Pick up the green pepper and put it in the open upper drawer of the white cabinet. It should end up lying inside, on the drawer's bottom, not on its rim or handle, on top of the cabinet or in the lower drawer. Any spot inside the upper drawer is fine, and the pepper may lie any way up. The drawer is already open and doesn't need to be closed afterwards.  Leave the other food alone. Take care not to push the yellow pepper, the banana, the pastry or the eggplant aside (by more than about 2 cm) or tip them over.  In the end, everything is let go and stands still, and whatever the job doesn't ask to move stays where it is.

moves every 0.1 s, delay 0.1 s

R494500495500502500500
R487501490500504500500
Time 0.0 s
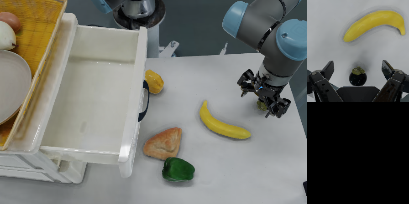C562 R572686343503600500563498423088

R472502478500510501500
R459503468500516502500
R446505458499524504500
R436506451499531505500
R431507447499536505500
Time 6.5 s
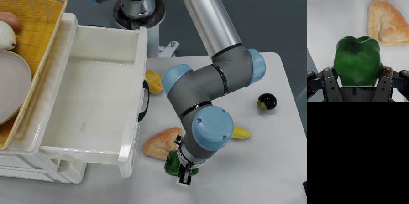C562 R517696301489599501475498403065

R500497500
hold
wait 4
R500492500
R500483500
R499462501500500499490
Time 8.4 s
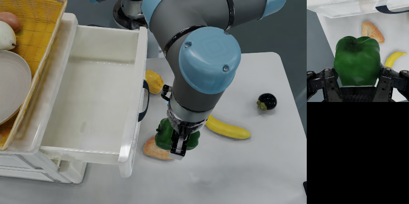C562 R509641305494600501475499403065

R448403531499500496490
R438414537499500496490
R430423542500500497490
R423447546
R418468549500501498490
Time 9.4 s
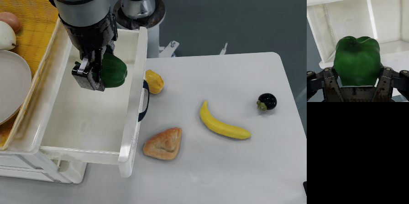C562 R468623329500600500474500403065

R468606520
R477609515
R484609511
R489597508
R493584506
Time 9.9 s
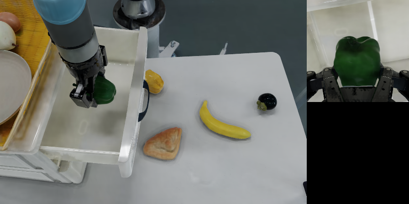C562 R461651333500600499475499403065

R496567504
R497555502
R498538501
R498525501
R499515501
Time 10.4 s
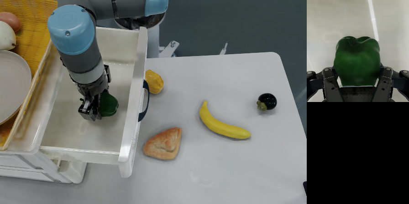C562 R461667333500600499475499403065

R499510501
R499506501
R499503501
hold
hold
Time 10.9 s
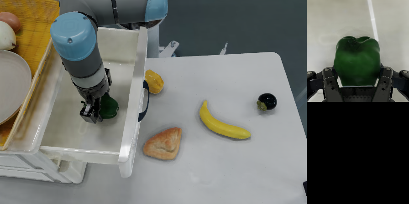C562 R460670334500600500475500403065

hold
R500498500
R500498500
R501498499
R501498499
R501498499
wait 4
R500500500500500500524
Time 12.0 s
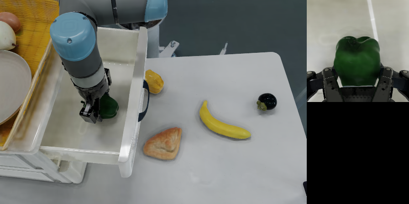C562 R460669334500600500475500403065

R500500500500500500524
R500500500500500500524
R500500500500500500524
R500493500500500500524
R500487500500500500508
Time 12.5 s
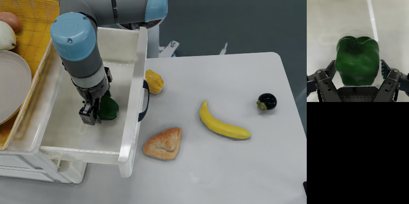C562 R460669334500600500475500403089

R500469500
R500454500
R500435500
R500420500
R500417501
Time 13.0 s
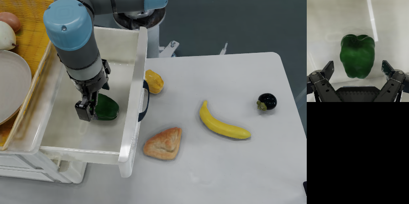C562 R460655333500600500475500403089

R500417501
R499431501
R499445501
R499463501
R499478501
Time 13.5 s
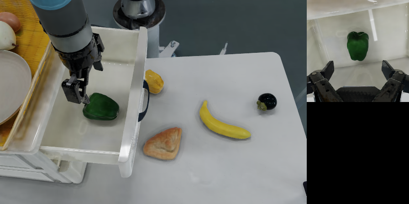C562 R460635333500600500475500403089

R500488501
R500494501
R500497501
hold
hold
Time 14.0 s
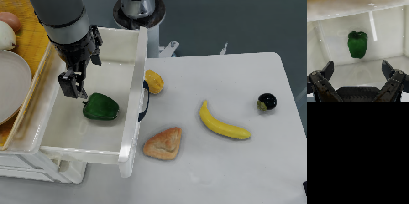C562 R460633334500600500475500403089

hold
hold
hold
hold
hold
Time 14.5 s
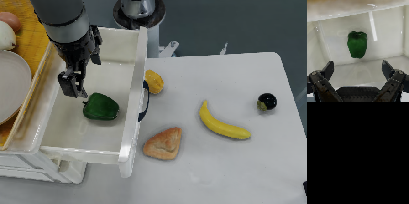C562 R460633334500600500475500403089

hold
hold
hold
hold
hold
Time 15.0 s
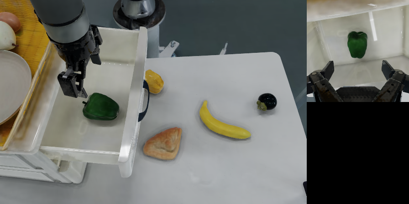C562 R460633334500600500475500403089

hold
hold
hold
hold
hold
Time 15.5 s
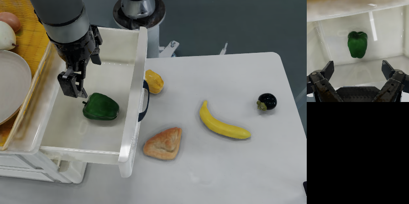C562 R460633334500600500475500403089

done
